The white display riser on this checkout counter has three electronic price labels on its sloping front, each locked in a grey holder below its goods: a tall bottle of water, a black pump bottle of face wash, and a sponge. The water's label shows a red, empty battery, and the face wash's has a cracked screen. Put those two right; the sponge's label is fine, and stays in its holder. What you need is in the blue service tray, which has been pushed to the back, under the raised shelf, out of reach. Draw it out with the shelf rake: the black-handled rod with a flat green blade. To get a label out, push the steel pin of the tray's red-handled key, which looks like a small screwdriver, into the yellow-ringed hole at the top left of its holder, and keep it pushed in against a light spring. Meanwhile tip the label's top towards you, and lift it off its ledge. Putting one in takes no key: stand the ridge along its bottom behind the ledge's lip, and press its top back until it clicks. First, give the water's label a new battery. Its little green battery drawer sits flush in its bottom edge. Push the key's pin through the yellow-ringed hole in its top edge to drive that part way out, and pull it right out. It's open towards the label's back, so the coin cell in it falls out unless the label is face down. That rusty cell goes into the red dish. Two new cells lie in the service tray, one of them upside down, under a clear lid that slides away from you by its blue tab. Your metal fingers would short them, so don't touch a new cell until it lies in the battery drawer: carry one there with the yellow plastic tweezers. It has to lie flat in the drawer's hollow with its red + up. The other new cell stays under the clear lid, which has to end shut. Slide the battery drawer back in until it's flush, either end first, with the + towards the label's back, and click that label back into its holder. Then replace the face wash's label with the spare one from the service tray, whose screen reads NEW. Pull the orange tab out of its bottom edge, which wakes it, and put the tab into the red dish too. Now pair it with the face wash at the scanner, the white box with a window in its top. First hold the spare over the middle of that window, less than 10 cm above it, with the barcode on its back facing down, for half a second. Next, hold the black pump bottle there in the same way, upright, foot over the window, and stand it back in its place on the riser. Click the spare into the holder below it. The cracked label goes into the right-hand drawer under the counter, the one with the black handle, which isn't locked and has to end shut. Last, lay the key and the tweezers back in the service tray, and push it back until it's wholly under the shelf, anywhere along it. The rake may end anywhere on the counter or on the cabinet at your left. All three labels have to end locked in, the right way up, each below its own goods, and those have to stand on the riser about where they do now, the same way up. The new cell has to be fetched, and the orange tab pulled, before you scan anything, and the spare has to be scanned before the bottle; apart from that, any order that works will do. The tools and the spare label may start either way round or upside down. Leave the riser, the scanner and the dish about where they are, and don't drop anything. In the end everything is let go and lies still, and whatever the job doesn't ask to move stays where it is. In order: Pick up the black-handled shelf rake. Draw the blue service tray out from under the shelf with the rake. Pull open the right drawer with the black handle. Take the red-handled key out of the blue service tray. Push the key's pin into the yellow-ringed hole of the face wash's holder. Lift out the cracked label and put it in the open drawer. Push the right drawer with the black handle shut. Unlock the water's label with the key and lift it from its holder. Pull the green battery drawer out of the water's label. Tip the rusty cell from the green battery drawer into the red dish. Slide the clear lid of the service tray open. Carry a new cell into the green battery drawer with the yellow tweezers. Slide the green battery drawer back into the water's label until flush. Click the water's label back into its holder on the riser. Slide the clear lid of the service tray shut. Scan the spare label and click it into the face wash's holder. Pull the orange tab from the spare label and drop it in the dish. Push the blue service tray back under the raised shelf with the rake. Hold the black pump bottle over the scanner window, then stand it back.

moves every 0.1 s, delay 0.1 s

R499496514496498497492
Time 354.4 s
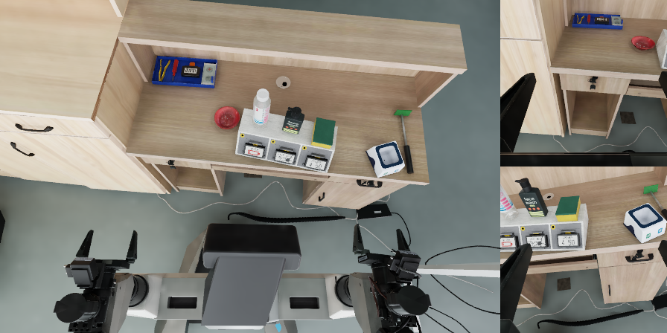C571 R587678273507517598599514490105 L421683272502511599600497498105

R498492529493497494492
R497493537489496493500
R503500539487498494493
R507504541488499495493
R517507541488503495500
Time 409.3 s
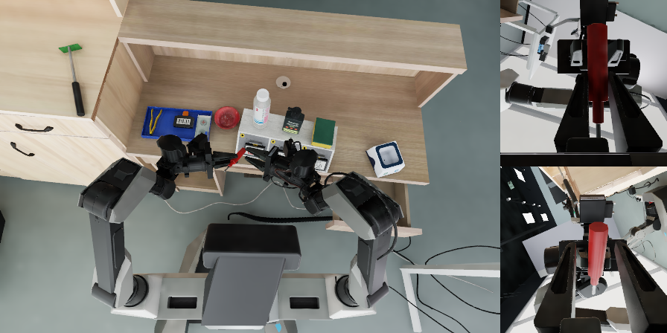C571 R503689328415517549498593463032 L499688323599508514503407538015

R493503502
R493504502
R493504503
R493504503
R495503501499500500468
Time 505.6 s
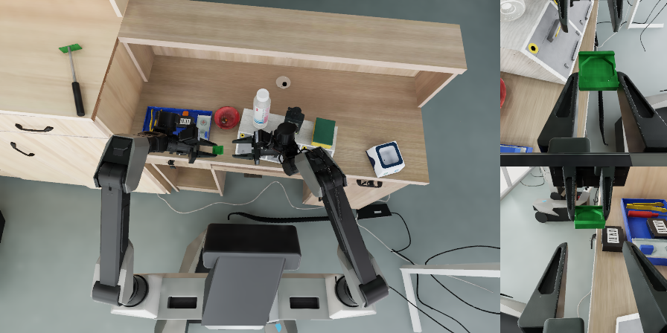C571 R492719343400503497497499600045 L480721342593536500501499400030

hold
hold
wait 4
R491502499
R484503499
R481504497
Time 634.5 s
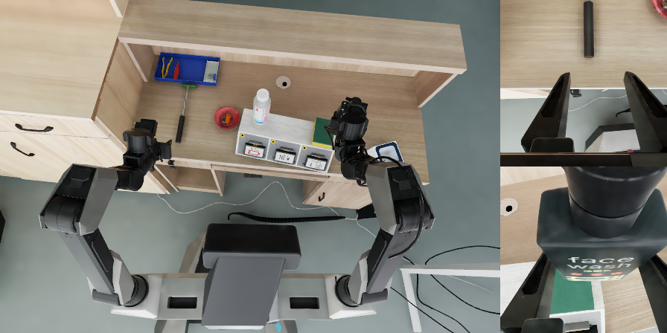C571 R583694362526546585596501470062 L437711348508567574599499489045

R472517505498497499490
R472520507
R464524508
R472521504
R474522504
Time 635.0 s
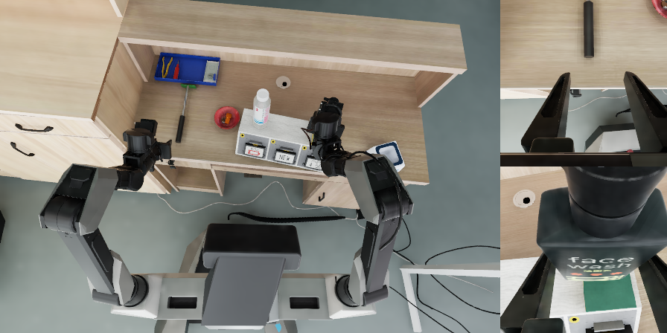C571 R567701366524546585596500473062 L437711348508567574599499489045

R472522506
R467526507
R474523504
R475524503
R475522504
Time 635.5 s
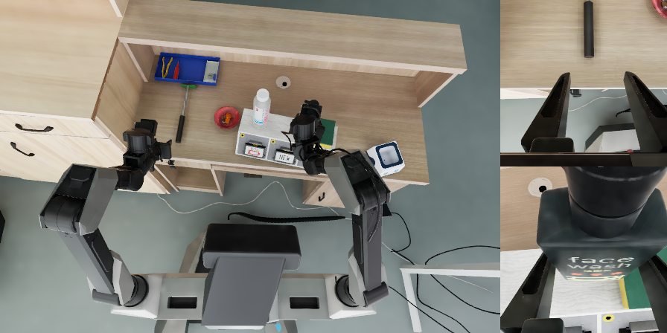C571 R556709368523546585596500473062 L437711348508567574599499489045

R474523504
R477523503
R485518501
R491517500499499499490
R495516499
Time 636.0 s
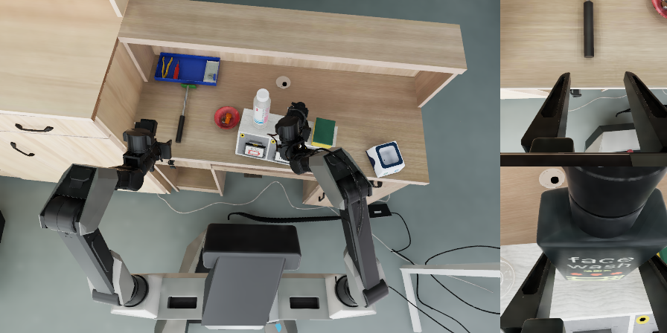C571 R547716371523546586596501473062 L437711348508567574599499489045

R497516499
R497515499
R497513499
R498512499
R500511499
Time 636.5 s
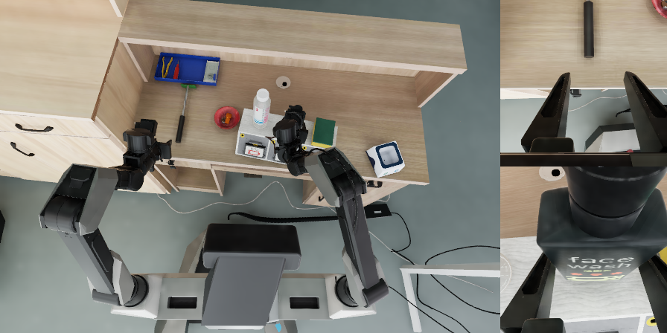C571 R546721371523546586596501474062 L437711348508567574599499489045

R501511499
R501509498498500500525
R500507498498500500525
R500505498499500499521
R500505498
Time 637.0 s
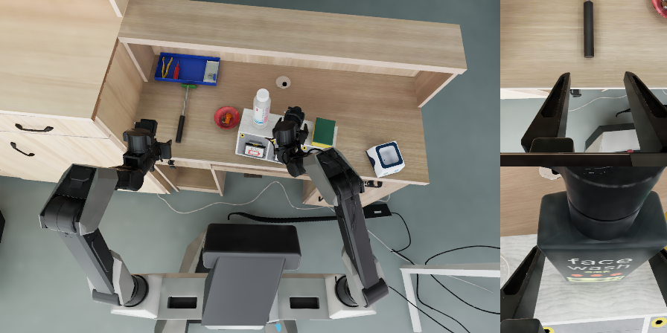C571 R546722371523546586596501473084 L437711348508567574599499489045

R500507498
R500507497
R500506498
R500505498
R500504499
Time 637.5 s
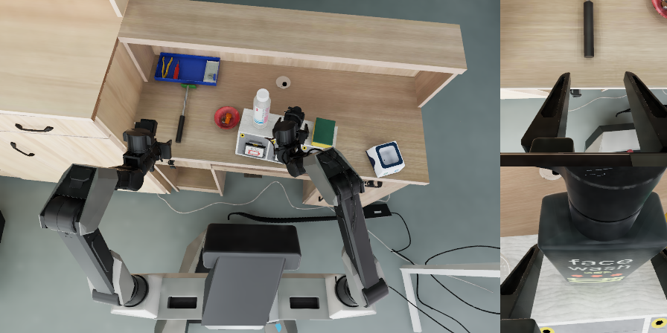C571 R546722371523546586596501473085 L437711348508567574599499489045

R501502499
hold
hold
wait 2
R497492490
R494484480
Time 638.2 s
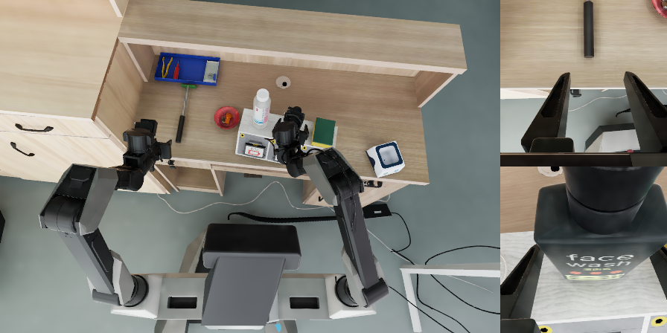C571 R546724370524547585596500473085 L437711348508567574599499489045

R496474470
R499467465
R504465463
R504464463502499502500
R502474477502499502500
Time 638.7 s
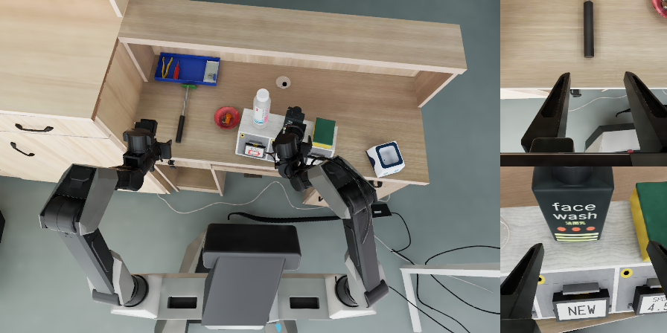C571 R546716357524548584596498473085 L437711348508567574599499489045

R499484492502500502500
R499493500
R499497500
R499498500
R499498500
